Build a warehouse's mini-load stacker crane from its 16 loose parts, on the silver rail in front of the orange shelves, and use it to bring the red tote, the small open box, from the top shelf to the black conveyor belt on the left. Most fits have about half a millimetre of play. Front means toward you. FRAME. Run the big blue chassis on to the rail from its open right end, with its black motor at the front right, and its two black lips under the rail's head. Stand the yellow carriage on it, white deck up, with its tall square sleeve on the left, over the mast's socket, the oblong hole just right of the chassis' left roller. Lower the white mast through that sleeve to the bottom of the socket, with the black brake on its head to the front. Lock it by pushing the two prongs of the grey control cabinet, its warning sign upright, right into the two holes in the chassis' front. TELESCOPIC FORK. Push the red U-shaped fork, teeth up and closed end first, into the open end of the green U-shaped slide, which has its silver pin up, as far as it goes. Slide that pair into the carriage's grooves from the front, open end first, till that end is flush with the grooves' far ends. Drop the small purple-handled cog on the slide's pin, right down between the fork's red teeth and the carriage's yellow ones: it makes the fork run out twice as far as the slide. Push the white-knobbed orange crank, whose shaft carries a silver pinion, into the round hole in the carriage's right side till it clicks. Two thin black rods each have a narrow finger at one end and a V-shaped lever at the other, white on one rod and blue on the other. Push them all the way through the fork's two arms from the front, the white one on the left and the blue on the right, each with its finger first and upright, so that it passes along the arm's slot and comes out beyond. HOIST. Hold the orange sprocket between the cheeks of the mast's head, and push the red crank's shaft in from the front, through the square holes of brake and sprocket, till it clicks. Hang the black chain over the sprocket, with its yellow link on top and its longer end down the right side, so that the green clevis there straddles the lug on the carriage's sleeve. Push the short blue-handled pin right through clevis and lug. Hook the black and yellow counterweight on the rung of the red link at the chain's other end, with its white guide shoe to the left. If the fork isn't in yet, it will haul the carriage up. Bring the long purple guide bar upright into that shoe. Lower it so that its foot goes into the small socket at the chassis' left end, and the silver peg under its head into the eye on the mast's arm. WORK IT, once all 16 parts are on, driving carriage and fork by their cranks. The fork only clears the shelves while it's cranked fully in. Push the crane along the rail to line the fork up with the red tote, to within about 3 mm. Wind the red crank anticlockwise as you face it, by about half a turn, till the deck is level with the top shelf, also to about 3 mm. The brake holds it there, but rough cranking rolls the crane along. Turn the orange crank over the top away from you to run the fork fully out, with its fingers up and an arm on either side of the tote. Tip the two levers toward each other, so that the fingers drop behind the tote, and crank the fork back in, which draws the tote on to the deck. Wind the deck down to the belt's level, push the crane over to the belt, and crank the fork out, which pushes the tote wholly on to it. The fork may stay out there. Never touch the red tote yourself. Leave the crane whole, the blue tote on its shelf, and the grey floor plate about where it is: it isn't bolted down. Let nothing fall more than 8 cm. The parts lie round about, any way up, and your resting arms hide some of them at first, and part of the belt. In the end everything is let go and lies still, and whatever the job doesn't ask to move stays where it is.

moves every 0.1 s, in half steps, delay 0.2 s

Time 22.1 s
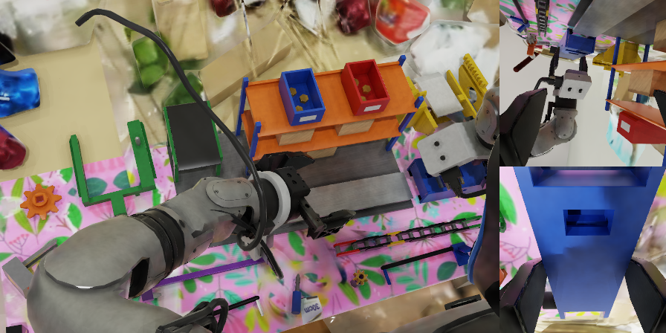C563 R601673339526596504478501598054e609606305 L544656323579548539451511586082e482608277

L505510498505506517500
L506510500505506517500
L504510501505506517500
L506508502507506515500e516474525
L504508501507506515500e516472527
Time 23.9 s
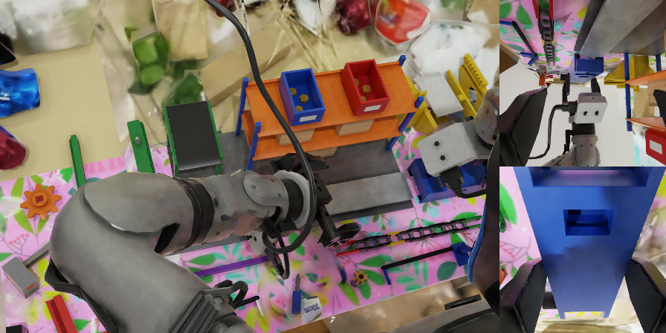C563 R601673339526596504478501598054e609606305 L547659321572560535458498591082e487601285

L497498508
L497498508
L497498508
L498500506
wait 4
R498498499
R497498501501498503490
R496498501
R494498500
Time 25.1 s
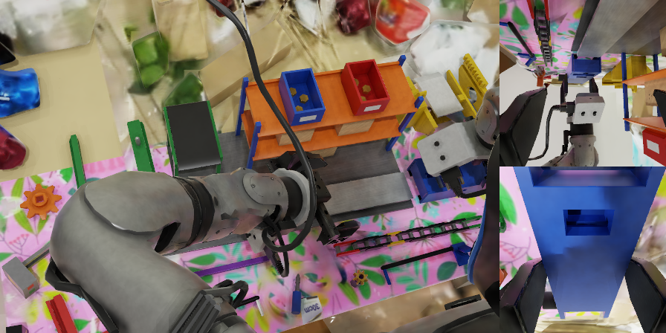C563 R601673339526597504478501598054e609606305 L547659322571561536458497590082e487601285

R494500498
R496500499
hold
hold
hold
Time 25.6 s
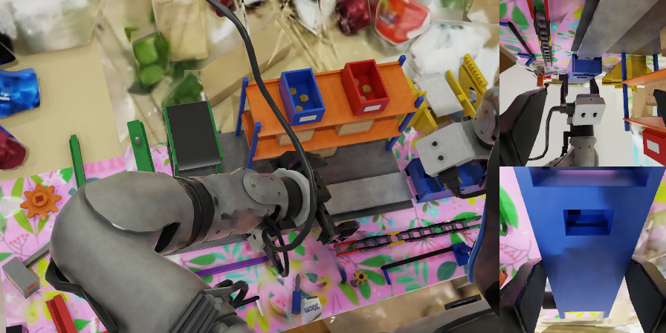C563 R600673339525597505478501597054e609606305 L547659322571561536458497590082e487601285

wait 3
R496500499
R494500500
R494500500
R496500499
R499500497
R496500499
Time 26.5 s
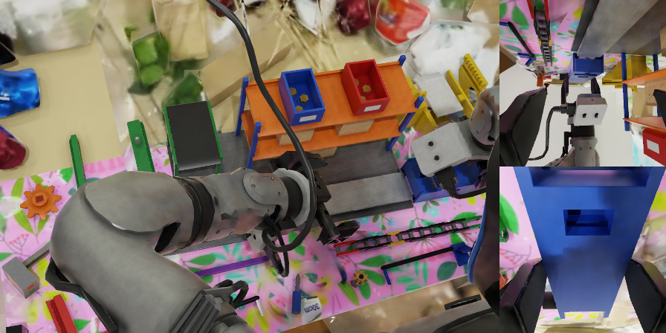C563 R598673339524597505478500597054e608606306 L547659322571561536458497590082e487601285

R496500499
R497500497
R497500497
R497502497
R495502496
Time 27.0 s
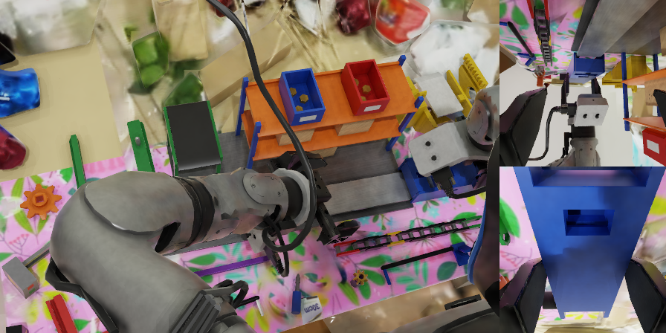C563 R597673339524597505478500597054e608606306 L547659322571561536458497590082e487601285

R492500497
R492500497
R494500498
R492500497
R491500497
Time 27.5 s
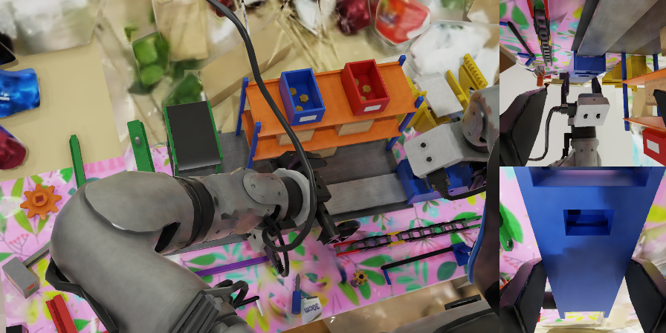C563 R596673338525597505478501598054e607606306 L547659322571560536458497590082e487601285

R489500496
R492500497
R492500499
R490500498
R488500498
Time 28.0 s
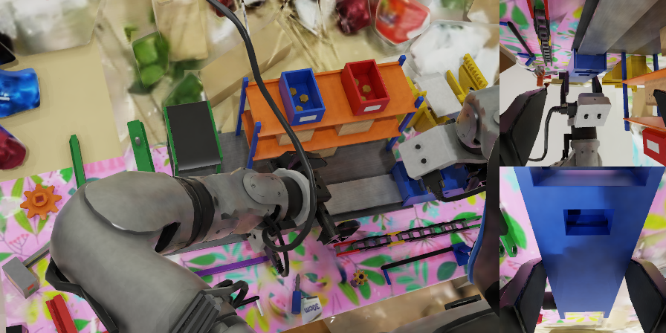C563 R594673338525597505478501598054e606607306 L547659322571560536458497590082e487601285

R491500497
R494500498
R494500498
R492500499
R488500498
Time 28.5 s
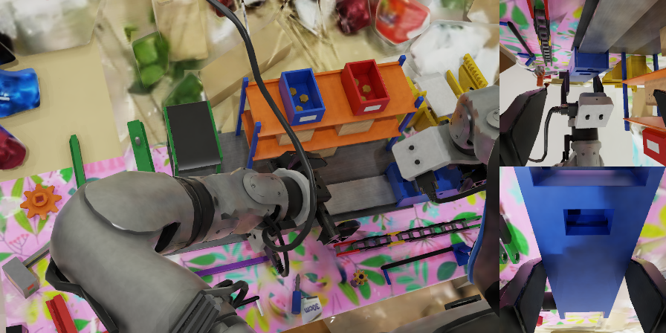C563 R592673337525597505478501598054e605607307 L547659322571560536458497590082e487601285

R490500498
R494500498
R494500498
R492500497
R490500498
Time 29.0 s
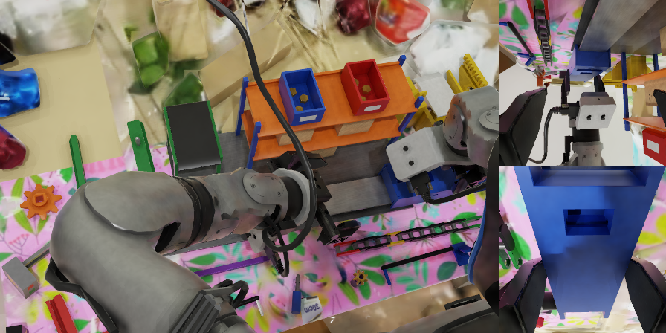C563 R590673337525597505478501598054e604608307 L547659322571560536458497590082e487601285

R490500498
R492500497
R494500498
R494500498
R492500497
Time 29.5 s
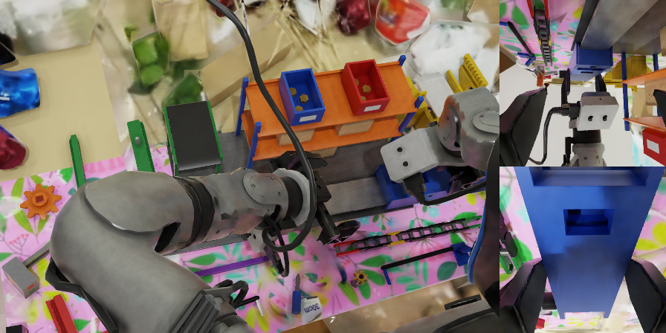C563 R588673336525597505478501598054e603608308 L547659322571560536458497590082e487601285

R492500497
R496500499
hold
hold
hold
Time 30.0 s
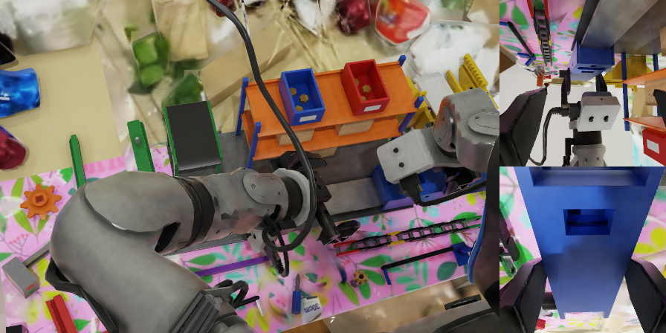C563 R587673336525597505478501598054e603609308 L547659322571560536458497590082e487601285

R500500500501500498521
R500500500501500498521
R499502497498500499513
R500504494
R499504496
R499504496
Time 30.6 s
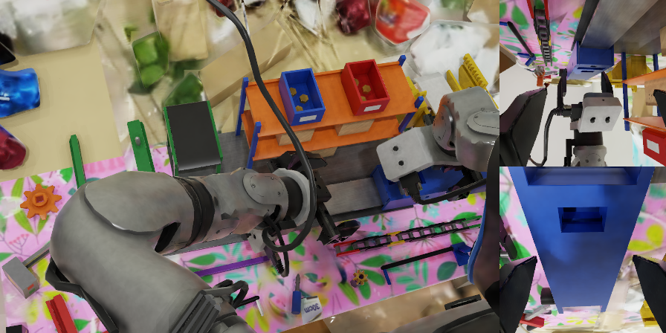C563 R587673337525597506478500598073e602608308 L547659322571560536458497590082e487601285

R501504496
R500504494
R500504494
R500504494
R500504494
R500504494
R499504496
R499504496
R501504496
R501502496
R501502496
R501502496
R501502498
R503502497
R503502497
R501502498
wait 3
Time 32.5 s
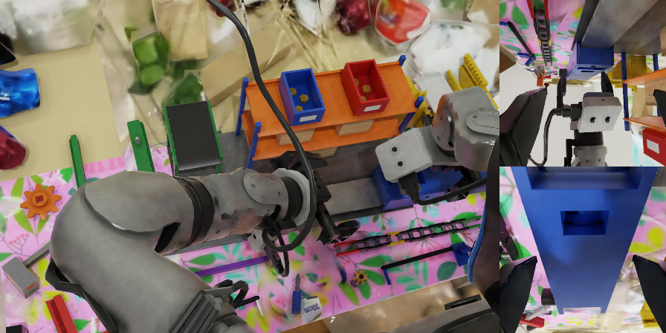C563 R587673337525597505478501598073e602608308 L547659322571560536458497590082e487601285

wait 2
R499492497 L487502500492488499500
R497482497 L475506497485478501500
R494480498 L476506496483478500500
R496474501 L483506494485482499500
R494470500 L484504496487482500500e501482504
R492466499 L482504496487480502500e502480505
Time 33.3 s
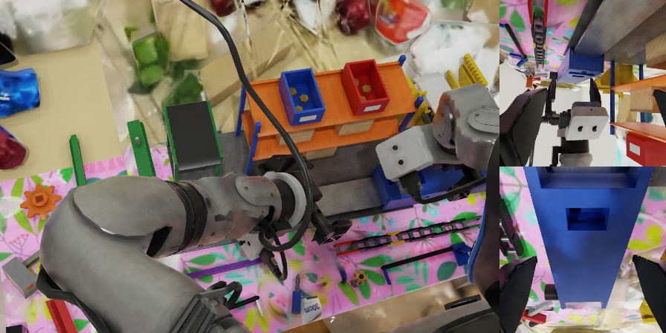C563 R586670336525597504478502597073e603607309 L543660322567563539447503585082e485600284

R492468499 L479508492485482501500
R490480498504502512500 L474510490481476499500
R486490497508504526500 L469510493480472501500
R485494501507504528500 L476510491482478502500
R477492504508504531500 L475508493482478502460
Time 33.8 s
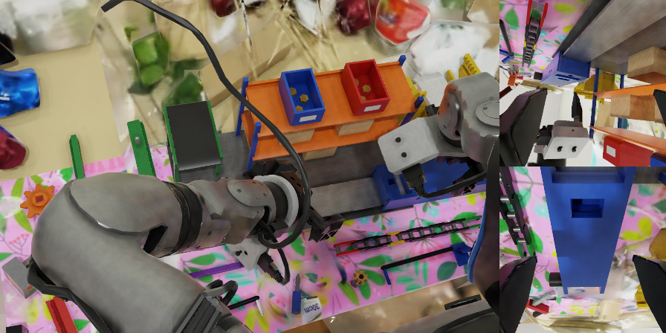C563 R585666335521598505479499598073e605605308 L538661322560568543434511574082e484597284

R475492506510504536500 L472508494480474501460
R480494503509506529500 L476506496482478502460
R476490506510504531460 L477504494482476502460
R476490506510506536460 L472506494480474501464
R480492503508504531460 L476504496483478500481
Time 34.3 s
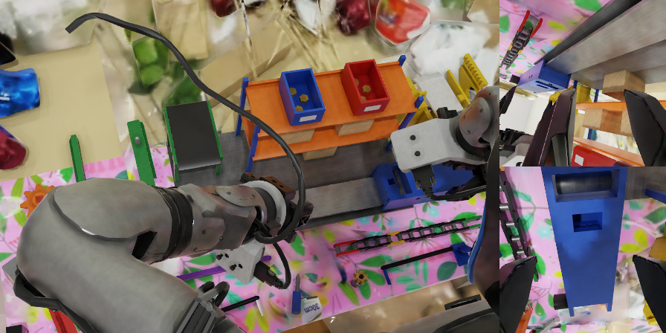C563 R582666334501600509485491598059e612606303 L533662321551574544422519559019e482596282

R476488508510504531460 L476506496483476500500
R476490508511504534473 L472506494480474501500
R483490505509504529492 L477504494483478500500
R480486508510504531500 L477504494483476500500
R478488507510506536500 L474506495480474501500
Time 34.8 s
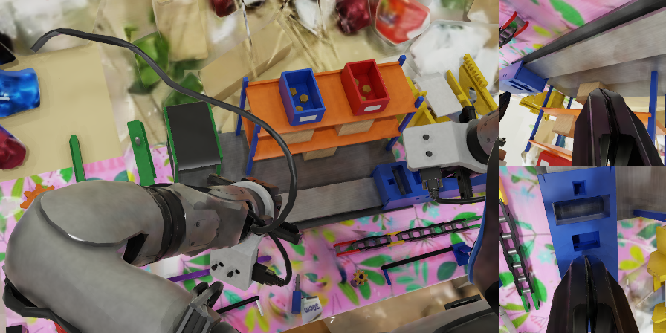C563 R579667333479597513492485599000e616607297 L526664320542580543412525540000e481595281

R481490506510506531500 L479504494483478500500
R478488507510504521500 L481504495485480501500
R471490502506502513500 L477504498487480502500
R465494496505502510500e492522493 L477504498487480502500
R469496493503502510500e492522493 L479502499489482502500
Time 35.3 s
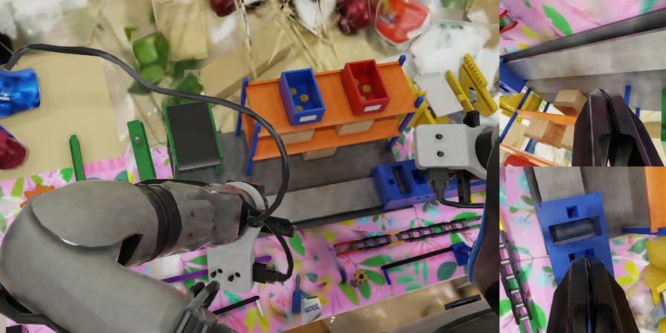C563 R575666333463591519498479598000e619609293 L522665319535585539407528522000e481594280

R483494500504502506500 L475504497485478501500
R496494505 L470506495480472501500
R499496504 L474504497485476501500
R499496502 L474504497483476500500
R499496502 L469504497480474501500
